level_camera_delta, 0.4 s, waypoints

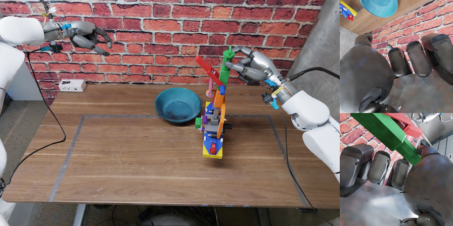R 183 391 565, -98 -5 17, -17 0 -99, 23, tips -19 -140 246, -17 -172 247, -3 -137 150, 18 -140 143, 34 -151 127. L -229 424 678, 58 82 1, -2 0 100, 37, tips -47 143 238, -46 187 238, -19 146 142, 0 150 131, 19 159 122. Camera 890, 0 75 66, 100 0 0

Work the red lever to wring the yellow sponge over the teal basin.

R525576466499506502477t500500500i500500500m500500500 L477565477500500503503i500500500
